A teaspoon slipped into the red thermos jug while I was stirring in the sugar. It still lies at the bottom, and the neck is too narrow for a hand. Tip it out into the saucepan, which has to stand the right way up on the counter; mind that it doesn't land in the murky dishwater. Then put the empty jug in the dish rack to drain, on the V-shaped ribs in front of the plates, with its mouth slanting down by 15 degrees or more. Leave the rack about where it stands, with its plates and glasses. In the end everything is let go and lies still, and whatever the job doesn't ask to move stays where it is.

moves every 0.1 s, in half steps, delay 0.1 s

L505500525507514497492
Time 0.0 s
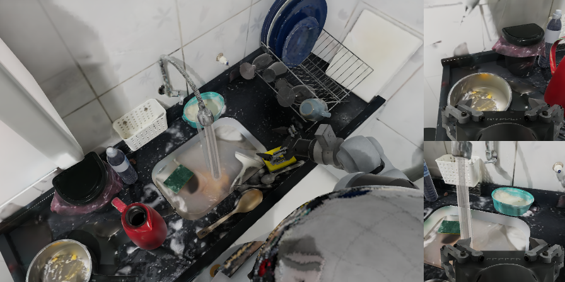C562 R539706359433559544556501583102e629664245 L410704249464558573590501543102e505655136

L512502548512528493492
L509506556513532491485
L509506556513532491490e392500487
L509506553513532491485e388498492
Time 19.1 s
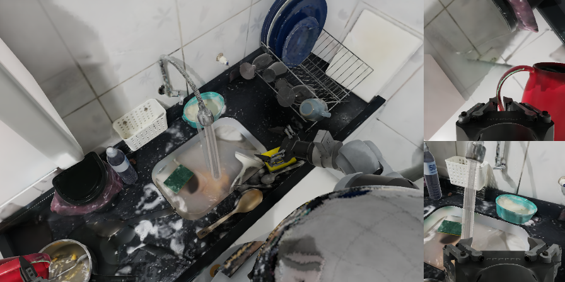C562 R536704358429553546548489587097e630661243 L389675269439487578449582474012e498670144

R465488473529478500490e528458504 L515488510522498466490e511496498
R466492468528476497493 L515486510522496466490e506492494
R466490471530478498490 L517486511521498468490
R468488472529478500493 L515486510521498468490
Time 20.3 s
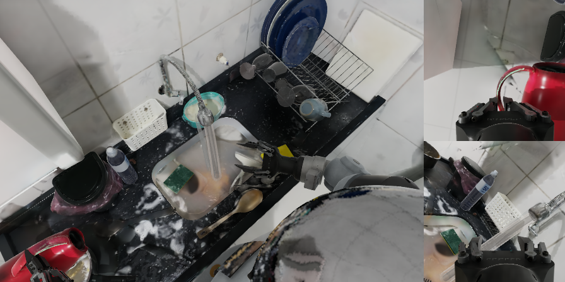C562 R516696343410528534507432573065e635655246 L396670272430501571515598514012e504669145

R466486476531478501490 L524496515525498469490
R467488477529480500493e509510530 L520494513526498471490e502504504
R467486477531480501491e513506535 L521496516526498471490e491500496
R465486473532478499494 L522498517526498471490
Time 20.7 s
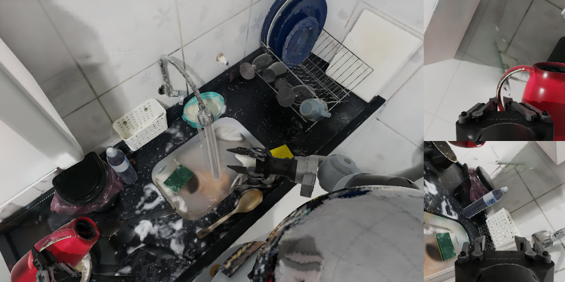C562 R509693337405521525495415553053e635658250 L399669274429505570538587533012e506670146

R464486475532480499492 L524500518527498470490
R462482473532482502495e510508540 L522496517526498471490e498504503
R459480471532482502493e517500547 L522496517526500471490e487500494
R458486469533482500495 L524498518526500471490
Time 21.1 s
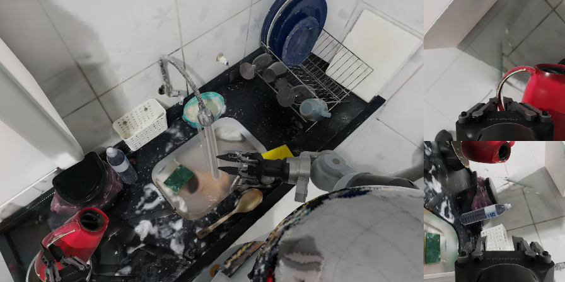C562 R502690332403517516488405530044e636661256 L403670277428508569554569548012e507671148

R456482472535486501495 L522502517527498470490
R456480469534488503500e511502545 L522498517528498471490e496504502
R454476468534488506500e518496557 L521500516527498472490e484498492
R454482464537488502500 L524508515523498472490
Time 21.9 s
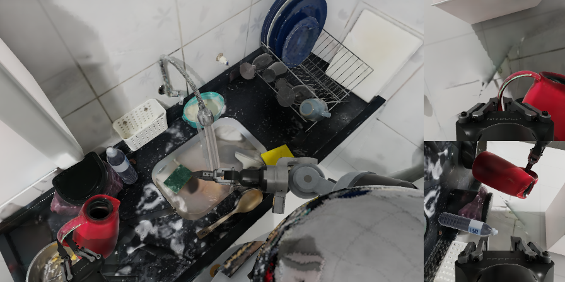C562 R484684320401509508489404474039e636666269 L409674280428512568569520570011e511672150

R452480467534494506500 L510570492524488470490
R451478469536494507500 L506574490522488469490e502496497
R450480468535494508500 L505576489521488471490e481496488
R453482470533494507500 L507570493522490474490
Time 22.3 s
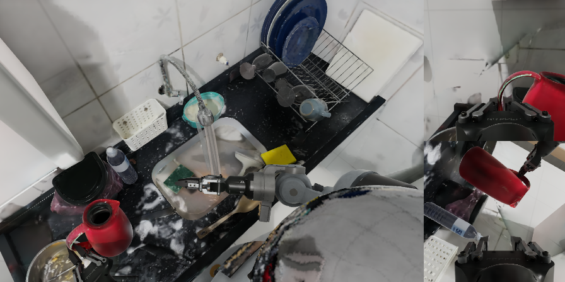C562 R474681314400504506494414449039e632672272 L410688277425517563563494577011e513671150

R472490480519498503500 L508546498514494483490
R490494494 L507538500506494490490e470502488
L507538500507494493490e453502481
L508540505506498494490
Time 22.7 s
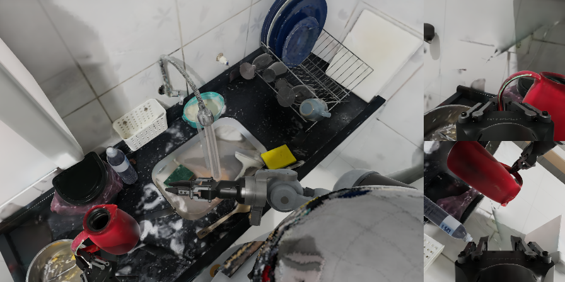C562 R469679311400501504496421439039e629676274 L410698275422520560557481580011e510671149

L508526505505500496490
L506518506e466502490
L506518506503498499490e457504489
L506518506
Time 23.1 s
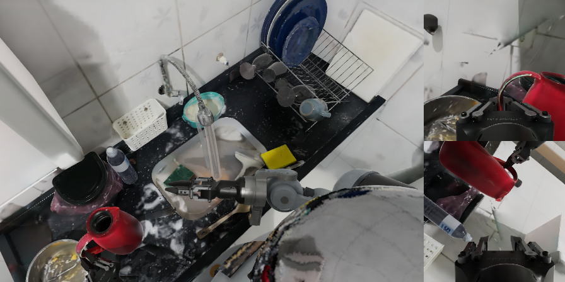C562 R469679311400501505496421439039e629676274 L411703275422521559555478581011e506671147

L509514508
L505510508
L505506508e474504495
L505504508e470502495
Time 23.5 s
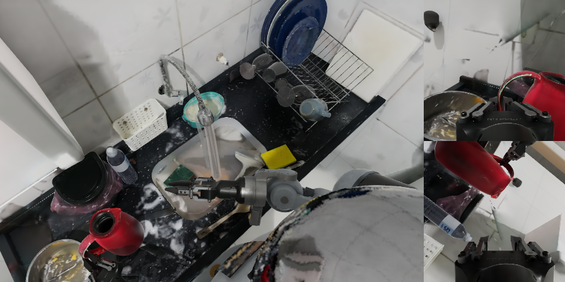C562 R469679311400501505496421439039e629676274 L411707274421521558554479581011e502672146

L506508509
L505510508
L505506508
L505502508503500499524
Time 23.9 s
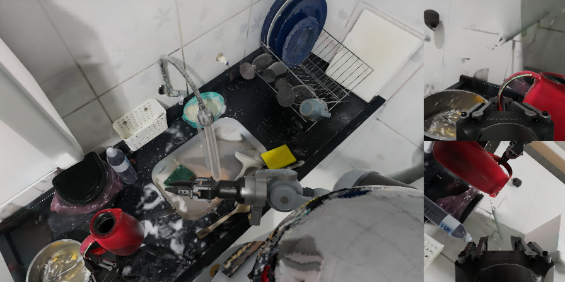C562 R469679311400501505496421439039e629676274 L411708275421521558554479581011e499672145

L506502506503500499524e488502500
L505504503501500498520e489500498
L507508504501502498506
L507508504
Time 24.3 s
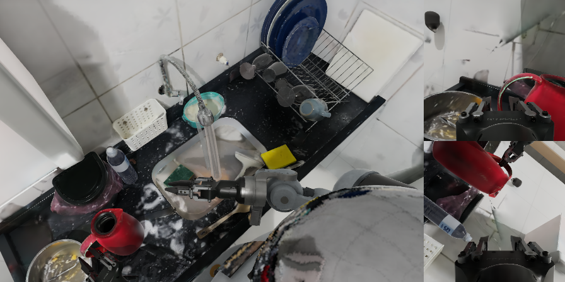C562 R469679311400501505496421439039e629676274 L411707275421520558554478581034e497672145

L504508500
L503504502
hold
hold
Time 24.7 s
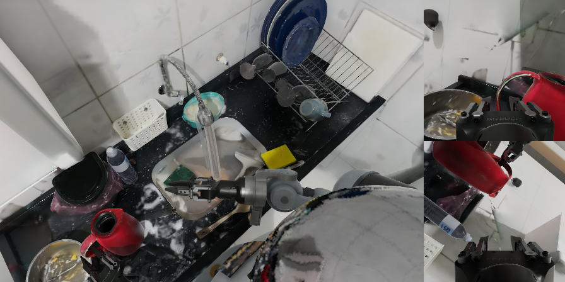C562 R469679311400501505496421439039e629676274 L411708276421520558554478581034e498672145

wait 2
L522494484
L545488467
L546488465497510501500
L533484471497520505500
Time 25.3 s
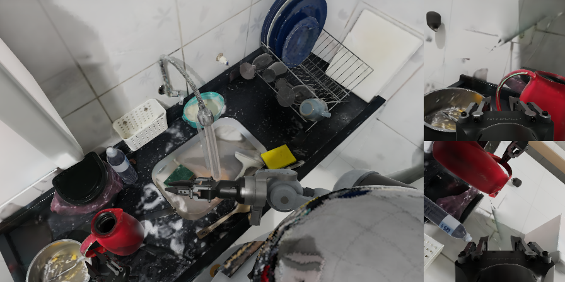C562 R469679311400501505496421439039e629676274 L417707272422520559555477580034e499666141

L512482477496528509505
L502486482495534511505
L495484485496536514506
L498488484494536513500
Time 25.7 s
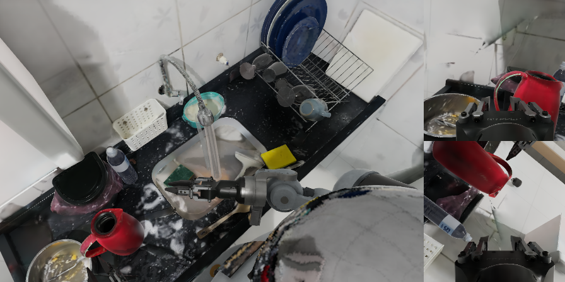C562 R469679311400501505496421439039e629676274 L420704268435516574572482567038e488651131

L498490484494536513505
L497490486494536513500e441434484
L496492488495536511500e453446491
L494490487498534511500
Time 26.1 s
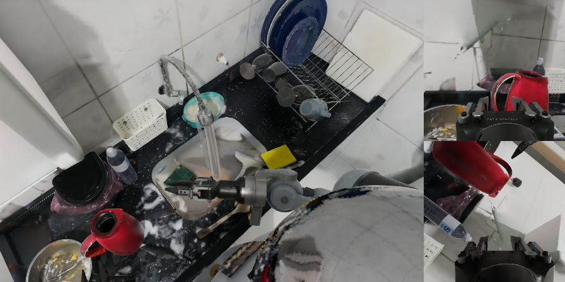C562 R469679311400501505496421439039e629676274 L420701266453514587587490548043e474638126

L490492489498534511505
L492494490497536508505
L490494494497536508506e468492506
L489496495500536507500e478512508
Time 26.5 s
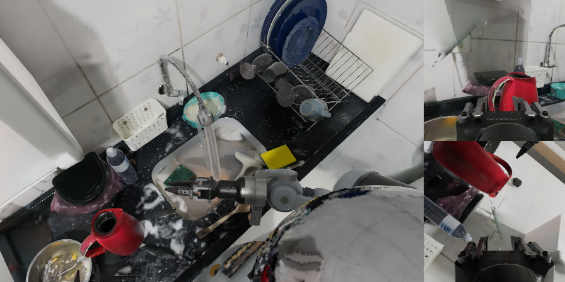C562 R469679311400501505496421439039e629676274 L420698264480512597598496520047e460628127

L481492497502534504505
L480494501501536506500
L481494504502536504505e449528524
L481496504503536502500e456540528
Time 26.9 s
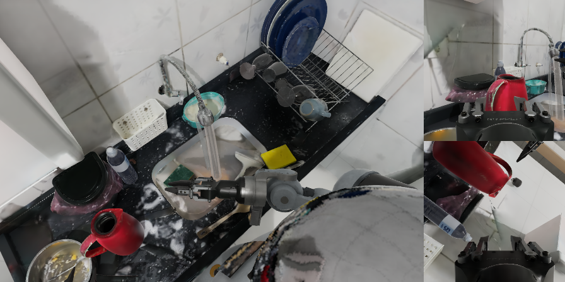C562 R469679311400501505496421439039e629676274 L419696265507510599600498493053e450629131

L478494505504534500500
L481498504502536501500
L486502500501520503500e470528524
L486504500501516503505e487540520
